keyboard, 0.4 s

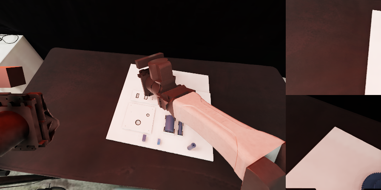R 17 490 348, -35 55 76, 91 0 42, 10. L -214 315 112, -2 67 74, 100 1 2, 25. Camera 528, 1 85 53, 100 -1 0

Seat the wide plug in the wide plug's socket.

R> a1 r26 w4 i3 j1 z17
